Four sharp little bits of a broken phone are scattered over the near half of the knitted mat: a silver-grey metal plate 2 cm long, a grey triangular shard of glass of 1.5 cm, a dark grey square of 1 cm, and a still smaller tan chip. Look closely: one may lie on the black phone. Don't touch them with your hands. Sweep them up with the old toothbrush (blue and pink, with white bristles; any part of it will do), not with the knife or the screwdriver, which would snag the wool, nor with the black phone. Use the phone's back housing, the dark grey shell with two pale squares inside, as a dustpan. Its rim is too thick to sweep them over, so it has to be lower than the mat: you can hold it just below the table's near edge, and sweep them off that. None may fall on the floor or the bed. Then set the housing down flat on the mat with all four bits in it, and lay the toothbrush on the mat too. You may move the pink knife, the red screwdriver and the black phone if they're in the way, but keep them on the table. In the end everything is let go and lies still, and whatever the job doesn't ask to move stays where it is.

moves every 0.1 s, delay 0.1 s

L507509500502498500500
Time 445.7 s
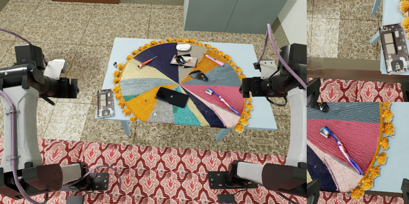C559 R593645350499589546600500502090 L418646350501589546600500499090

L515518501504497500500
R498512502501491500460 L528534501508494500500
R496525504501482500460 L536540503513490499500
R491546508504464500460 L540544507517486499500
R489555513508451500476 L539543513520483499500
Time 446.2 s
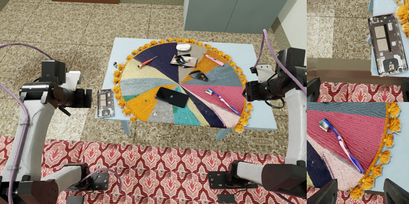C559 R593655349493591541599502513042 L432664347501588548600500499090

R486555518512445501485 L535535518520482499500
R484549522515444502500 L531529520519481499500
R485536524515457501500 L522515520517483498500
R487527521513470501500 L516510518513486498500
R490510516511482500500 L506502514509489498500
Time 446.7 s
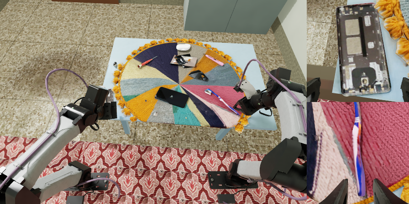C559 R589678352469589534579504561027 L447679350494580559600501509090

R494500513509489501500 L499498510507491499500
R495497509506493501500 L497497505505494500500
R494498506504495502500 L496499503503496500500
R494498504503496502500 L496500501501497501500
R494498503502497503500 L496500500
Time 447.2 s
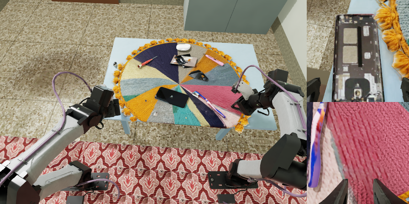C559 R589678354467587537574499567027 L447679353492577563599498515090

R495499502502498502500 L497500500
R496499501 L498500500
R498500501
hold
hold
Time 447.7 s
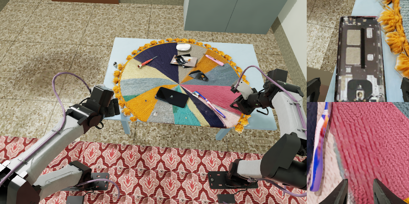C559 R588678355465586538573500568027 L446679353490577563599499517090

hold
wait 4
R488500498 L499506503
R476501497 L497513506
R467500496 L497519507
R468498498500504500500 L498521508
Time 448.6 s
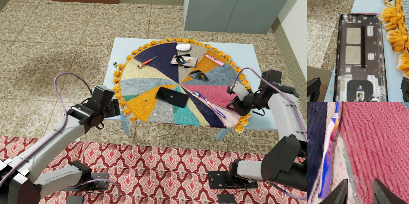C559 R580679353462585536570501572027 L446682353488578562598501518090

R471498500500506499500 L501516507
R472499501500507499500 L503511507503501498500
R484504502500507499500 L503505506503501497500
R497507504501508499500 L503502505502501498500
R506510505501507498500 L502500504
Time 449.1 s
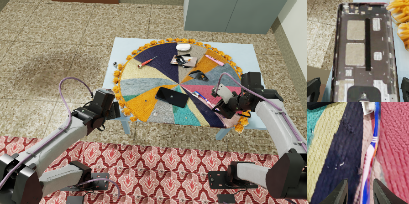C559 R568680351461586534569503572027 L445687354488577562598501518090

R507511505502506498500 L502501503
R507508506502505498500 L501500502
R507506506503504498500 L501500502
R506501506503504498500
R506499506502504498500
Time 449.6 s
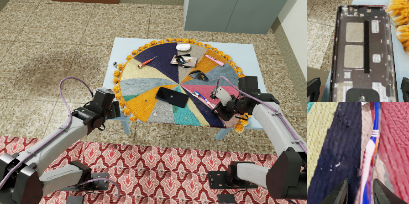C559 R568685351462586535571503570027 L445687355489577563598500518090

R506497505502503498500
R506497505502503498500
R506497504502503498500
R506497504502503498500
R505498504501503498500
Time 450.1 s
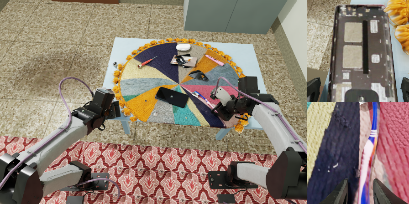C559 R569685352463586536572502570027 L446687355490577563599499517090

R504498503
R502498502
R501497502
R500497501
R500497501
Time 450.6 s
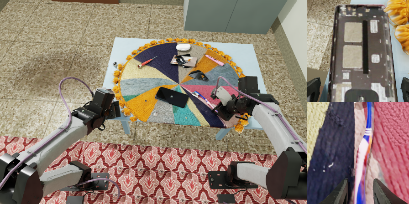C559 R569685352465586537573501568027 L446687355490577563599499517090

R500497501
R500498501
R500498501
hold
hold
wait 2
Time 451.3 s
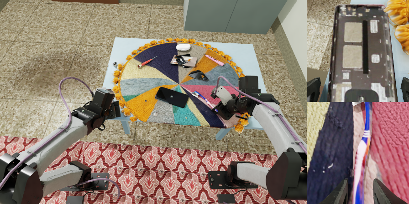C559 R569684352465586538573500568027 L446687355490577563599499517090

hold
R500500499500500500473 L500500500500500500474
R500500499500500500473 L500500500500500500474
R500494499500500500489 L504490493500500500485
R499487499500500500489 L508481487500500500491
R497478498500497500489 L526473479500503500491
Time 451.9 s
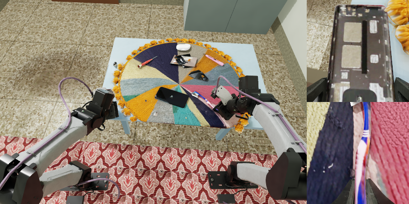C559 R569683353465586538573500568012 L446687353490578562599500516074

R495472495499493501490 L542467476501506499491
R488480486495484501490 L556474467502514499490
R480491477492474502490 L559486458501519500490
R474504471488467502490 L560495452500523502490
R472509467487464502490 L562494453501525501490
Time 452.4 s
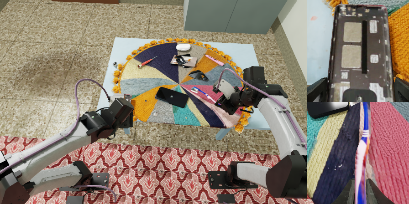C559 R567674351460586531561500579012 L471680338509578562599498488074

R472508469489465502490 L565492456502525500490
R474506470491467502490 L568491457503526499490
R480511475492474502490 L571490458503527499490
R484517479493480502490 L574489457503528497490
R489520484494487502490 L577488457503529497490
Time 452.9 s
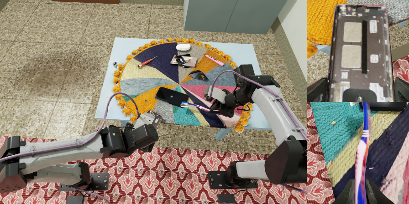C559 R560676345454588509531506595012 L497681319530579553587501450074

R492521487495492502490 L580488454502531496490
R493518489495495502490 L568501460501527496490
R494513492496496502490 L557513467500523496490
R494509493496497502490 L535530480500514497490
R494509493496497502490 L523543489500509497490
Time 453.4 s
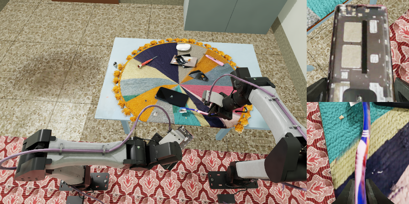C559 R560679343454588507526507596012 L520685306546578542567500426074

R494509492495497502490 L514541504501505498490
R494509492495497502490 L515530516501503497490
R495508493496498502490 L520508529501502494490
R497504494497499502490 L520496539501502494490
R498501497 L518493536501503496490
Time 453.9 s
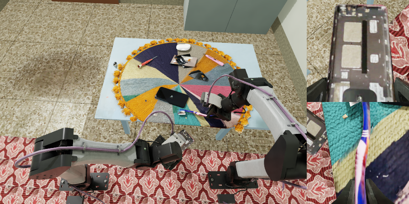C559 R558681342453588502524510596012 L521697313546579541566500425074

L518493531501504497490
L519492517500505497490
L517492507500505496490
L515493500500504497490
L513494499500503497490
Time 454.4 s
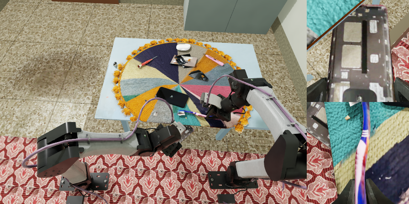C559 R558681341452588502524511597012 L522697321547579540565500424074

L512494500501502497490
L512494500501502497490
L511495500501502498490
L507497500
L504498499
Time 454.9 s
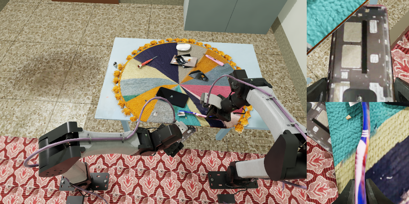C559 R558681341452588502524511596012 L525696322549577540564499423074

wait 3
R501508499500501499490
R500516498500502499490
R500516494
R499509492
R500505484501502497490
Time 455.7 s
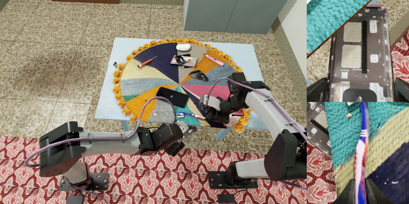C559 R557684340450586502524511596012 L525695322550577540564499423074

R499504477500502497490
R498504469499502497490
R497505465498502497490
R497505464498502497490
R497505465497502497490
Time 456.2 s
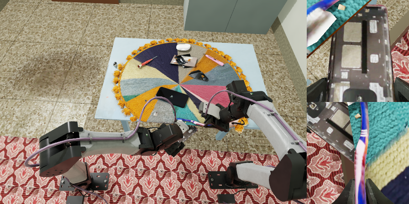C559 R555684330449586504523509597012 L525695322550577540564499423074

R497491474497503496490
R495476483498503497490
R479475511499504497490 L491506501
R462479535501504498490 L484510501
R448490552501504498490 L471512501
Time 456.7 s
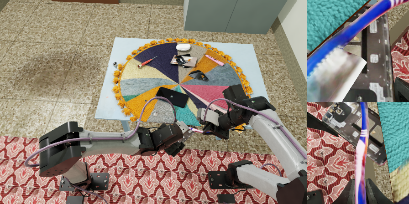C559 R548678324451587499520512597012 L524697322549577540564500423074

R444495565502507498490 L461510500
R447494569507508500490 L458499501501501496490
R452491565509508501490 L458492503501501494490
R466499549508507501490 L454493504501500495490
R475507537506506501490 L452496502501501497490
